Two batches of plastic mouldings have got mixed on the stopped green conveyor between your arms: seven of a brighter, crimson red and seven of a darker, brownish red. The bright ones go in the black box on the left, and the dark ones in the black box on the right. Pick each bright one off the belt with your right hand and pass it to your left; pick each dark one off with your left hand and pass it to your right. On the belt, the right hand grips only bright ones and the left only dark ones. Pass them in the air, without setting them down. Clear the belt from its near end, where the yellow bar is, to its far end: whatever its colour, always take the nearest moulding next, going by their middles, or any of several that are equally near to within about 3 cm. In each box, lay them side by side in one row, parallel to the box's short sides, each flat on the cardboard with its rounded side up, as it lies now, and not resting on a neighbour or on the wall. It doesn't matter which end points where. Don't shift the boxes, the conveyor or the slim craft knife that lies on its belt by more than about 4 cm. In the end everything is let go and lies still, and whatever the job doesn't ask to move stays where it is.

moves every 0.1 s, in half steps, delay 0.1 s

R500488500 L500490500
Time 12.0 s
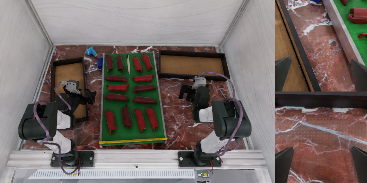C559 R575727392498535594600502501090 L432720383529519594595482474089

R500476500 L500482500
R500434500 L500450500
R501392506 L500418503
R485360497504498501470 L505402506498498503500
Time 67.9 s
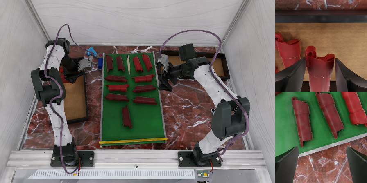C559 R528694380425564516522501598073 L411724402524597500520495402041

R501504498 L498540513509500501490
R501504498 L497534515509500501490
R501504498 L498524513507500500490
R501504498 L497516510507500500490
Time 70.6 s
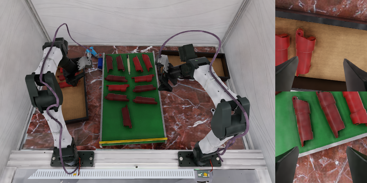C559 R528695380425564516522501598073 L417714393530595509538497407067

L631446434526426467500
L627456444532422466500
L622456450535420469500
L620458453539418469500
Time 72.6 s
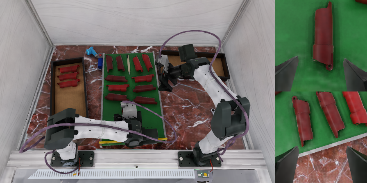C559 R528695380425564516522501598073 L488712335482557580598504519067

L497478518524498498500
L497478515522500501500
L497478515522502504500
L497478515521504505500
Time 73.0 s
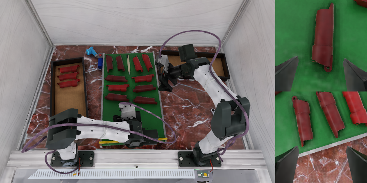C559 R528695380425564516522501598073 L488713335481556581597500523067

L495478514521504505500
L495480514520504507500
L495480514520504507500
L495480514520504507500
L495480514520504507500
L495480514520504507500
L495480514520504507500
L495480514520504507500
L495482514518504506500
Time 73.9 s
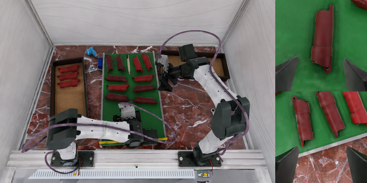C559 R528695380425564516522501598073 L488712336481555582597499524067

L496484512515504506500
L497488508512502504500
L500490507508502503500
L500490507508502503500
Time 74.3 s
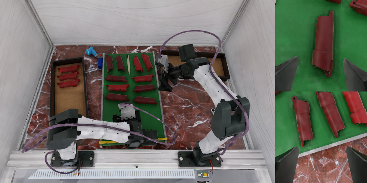C559 R528695380425564516522501598073 L488711337480551584597500523067

L501492506506502502500
L501492506506502502500
L501492506506502502500
L501492506506502502500
L501492506506502502500
L501492506506502502500
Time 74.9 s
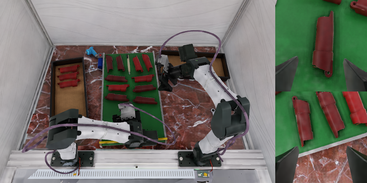C559 R528695380425564516522501598073 L488711337480550584597500523067

L499494504
L500496503
hold
hold
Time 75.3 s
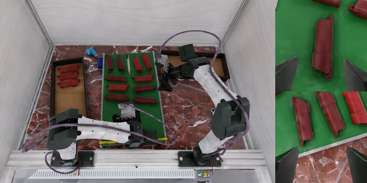C559 R528695380425564516522501598073 L488710338481548585597499523067

hold
L500506503
L502514504500498500500
L502530504
L505542504
L506550502
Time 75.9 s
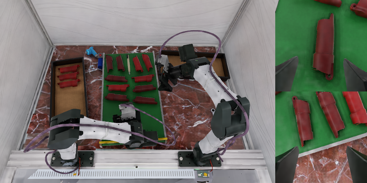C559 R528695380425564516522501598073 L487712338479548585597502522067

L510552503500498493500
L515546503500498490500
L516540505501498488500
L515528503501498488500
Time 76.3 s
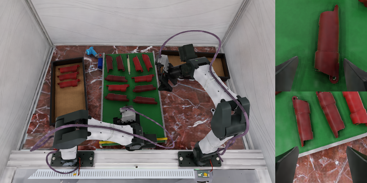C559 R528695380425564516522501598073 L486720338478547585597505522067

L515520503501498488500
L513512502500498490500
L512508504500500490500
L510506503501500491500
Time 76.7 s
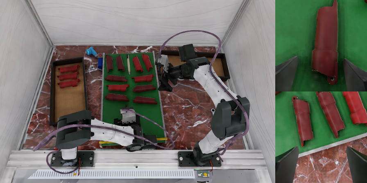C559 R528695380425564516522501598073 L487722338479547585597503522067

L509504501500498493500
L509502501500498493500
L510500503500498493500
L510500503500500493500
L510500503500500493500
L510500503500500493500
L509500501500498493500
L509500501500498493500
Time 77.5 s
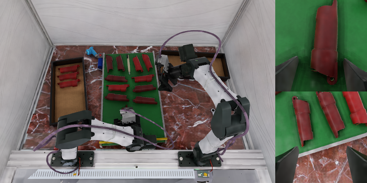C559 R528695380425564516522501598073 L487723338479548585597502523067

L508500503499498494500
L508500503
L508500503
L508500503499500494500
L508500503499500494500
L506500502
hold
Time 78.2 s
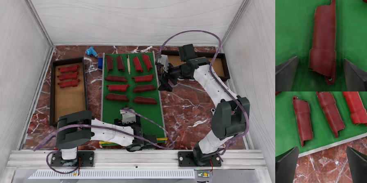C559 R528695380425564516522501598073 L488723338480548586597501522067

hold
hold
L502498501500498497460
L502498501500498497460
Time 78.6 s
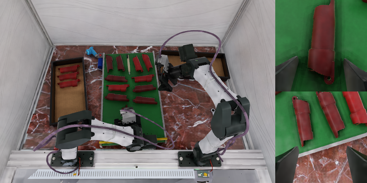C559 R528695380425564516522501598073 L488723338480548586597500522061

L500498500500498497461
L500498500500498497477
L500498500500498497477
L500498500500498497477
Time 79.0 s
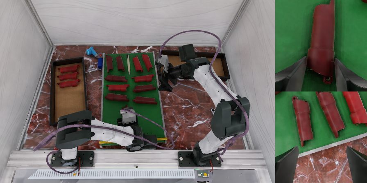C559 R528695380425564516522501598073 L488723338480548586597500522040

L500484500
L500468500
L499432504498504499490
L503394510500508497490
L506392519500520497490
L503412530500532500490
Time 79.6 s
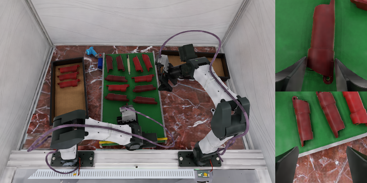C559 R528695380425564516522501598073 L489716338483548586598498520040

L500446537500540507490
L507470542501548508490
L523478544501554506490
L538480547499562502490
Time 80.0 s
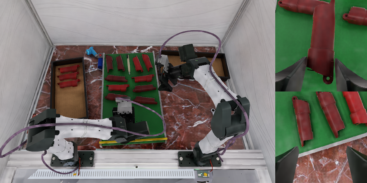C559 R528695380425564516522501598073 L485707343495548588600501505040

L550476554498574496490
L558472559499586494490
L564470561501596491490
L573466560504604491490
